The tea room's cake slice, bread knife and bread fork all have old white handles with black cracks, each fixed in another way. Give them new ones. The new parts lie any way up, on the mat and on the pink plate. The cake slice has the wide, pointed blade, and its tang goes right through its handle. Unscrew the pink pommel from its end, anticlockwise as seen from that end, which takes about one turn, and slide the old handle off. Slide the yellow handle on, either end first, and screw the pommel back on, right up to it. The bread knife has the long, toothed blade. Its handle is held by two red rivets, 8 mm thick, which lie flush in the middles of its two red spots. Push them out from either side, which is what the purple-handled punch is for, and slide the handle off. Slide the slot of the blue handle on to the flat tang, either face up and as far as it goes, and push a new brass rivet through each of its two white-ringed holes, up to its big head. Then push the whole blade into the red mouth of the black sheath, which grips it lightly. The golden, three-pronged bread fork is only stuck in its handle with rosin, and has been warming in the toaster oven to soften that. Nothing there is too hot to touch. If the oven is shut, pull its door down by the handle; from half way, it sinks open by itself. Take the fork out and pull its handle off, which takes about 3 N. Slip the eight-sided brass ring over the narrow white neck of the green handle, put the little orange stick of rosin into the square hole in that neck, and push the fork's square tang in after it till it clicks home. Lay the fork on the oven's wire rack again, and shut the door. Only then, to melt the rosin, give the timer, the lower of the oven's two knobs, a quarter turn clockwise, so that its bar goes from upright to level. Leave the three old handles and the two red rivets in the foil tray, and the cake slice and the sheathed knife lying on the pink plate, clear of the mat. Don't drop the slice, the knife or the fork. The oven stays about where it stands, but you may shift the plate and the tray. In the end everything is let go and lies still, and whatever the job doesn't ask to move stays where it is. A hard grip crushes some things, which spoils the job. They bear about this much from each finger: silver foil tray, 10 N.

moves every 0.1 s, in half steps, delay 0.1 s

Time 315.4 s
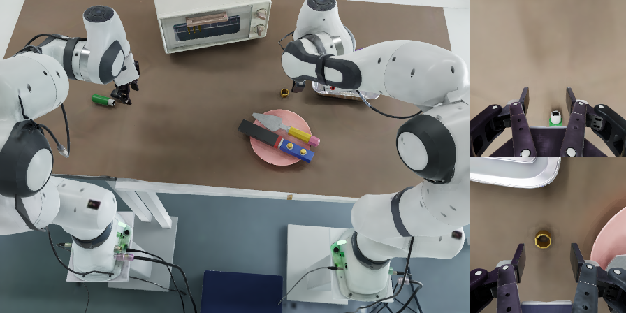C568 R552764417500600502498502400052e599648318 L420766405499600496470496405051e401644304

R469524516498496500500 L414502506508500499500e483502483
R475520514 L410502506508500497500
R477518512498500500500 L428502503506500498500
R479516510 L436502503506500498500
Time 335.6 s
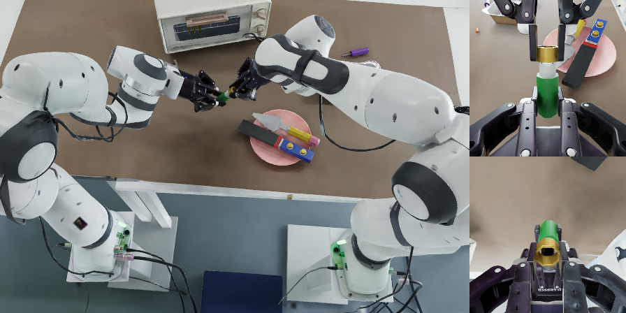C568 R502745397441581502498501400026e592645301 L497756397581558501500501400026e404644316

R501498492 L506498500
R499500492 L506498500
R499502492 L506498500
R497506492 L506498500
R495508492 L506498500
R495508492 L506498500
R495510492 L506498500
R495510492 L506498500
R495510492 L506498500
R495510492 L506498500
R495510492 L506498500
R495510492 L506498500
R495510492 L506498500
R495510492 L506498500
R495510492 L506498500
R495510492 L506498500
R495510492 L506498500
R495510492 L506498500
R495510492 L506498500
R495510492 L506498500
R495508492 L506498500
R497508492 L506498500
R499502492 L506498500
R504498494 L506498500
R508494493 L506498500
R512488493 L506498500
R514484493 L506498498
R518482493 L506500496
R517482491 L504502496
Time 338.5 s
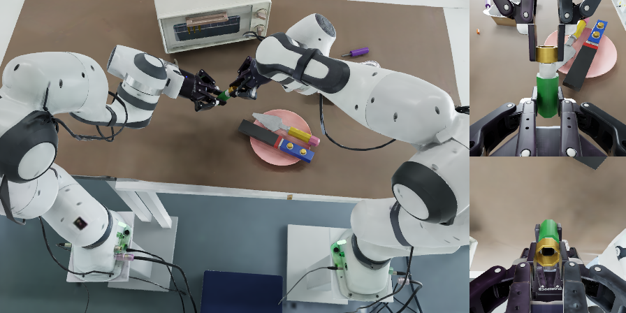C568 R502744397441580501498500400026e592645301 L498755397581558501500501400026e404644316

R517484489 L502504496
R515486491 L500504498
R515486491 L498504498
R515486491 L498504498
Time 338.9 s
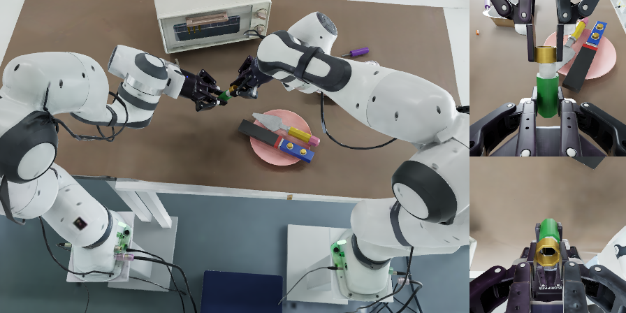C568 R502743397440580501498500400026e593645301 L498755397581558501500501400026e404644316

R515486491 L498504498
R513486491 L498506498
R514488493 L494506500
R514494497 L490508503
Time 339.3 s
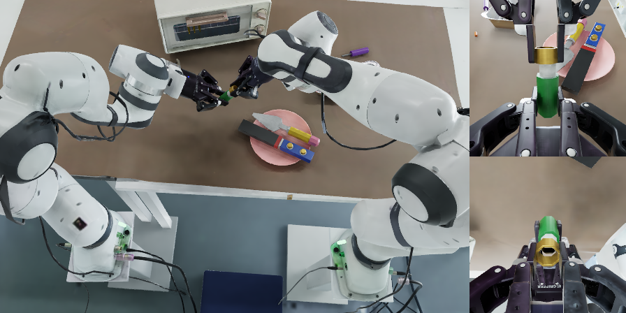C568 R503742396441580500499500400026e592645299 L500754396582557500499501400026e404644316

R512498497 L488510503
R512504495 L486512507
R510508495 L486512507
R508508497 L486510507
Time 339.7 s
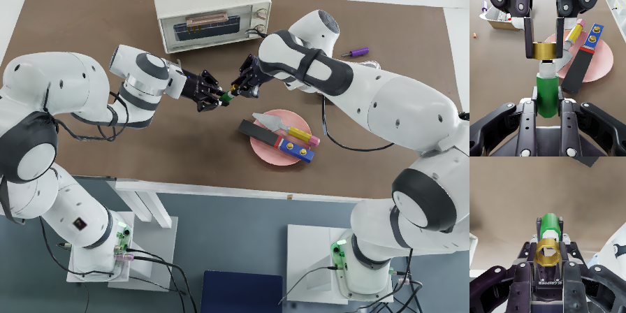C568 R504741396441581501498500400026e592645298 L500755396582557499499500400026e404644316

R504506500 L486508507
L489506509
L492502507
L496500504
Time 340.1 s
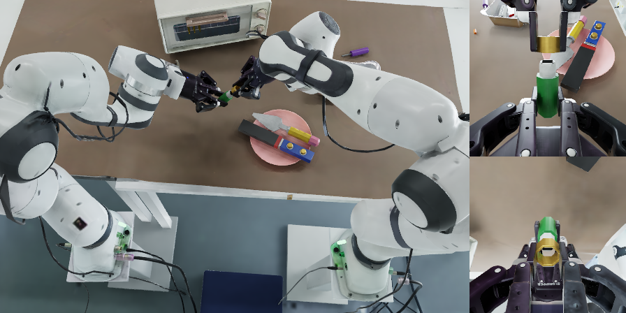C568 R504742396442581501498500400026e592645297 L498756397581558500500500400026e404644316

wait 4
R496500502
R494502504
R490504505
R488508507
R484510507
R484510507
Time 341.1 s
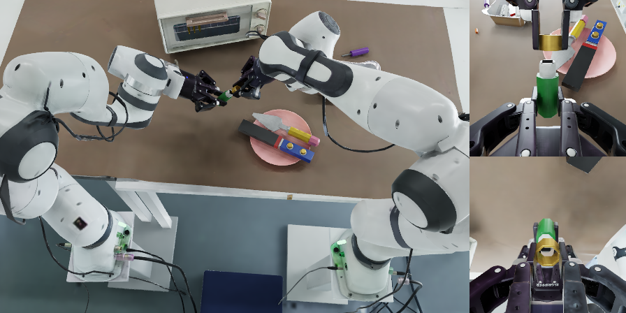C568 R505742396442582501499500400026e592645297 L498756397581558500500500400026e404644316

R484510507
R484510507
R485510509
R487510509
R489508509
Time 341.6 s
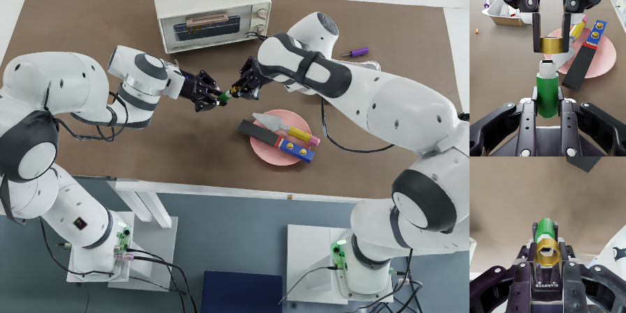C568 R503743395442582502498501400026e592645298 L498756397581558500500501400026e404644316

R492504507
R494500506
R496496504
R498496502
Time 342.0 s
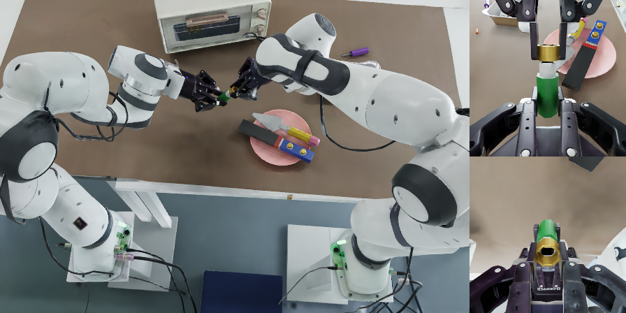C568 R502744396442581501498500400026e592645300 L498756397581558500500501400026e404644316

R500496500
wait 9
R504500496
R504500496
R504500496
R504500496
R504500496
R504500496
R504500496
R504500496
R504500496
R504500496
R504498496
R504498498
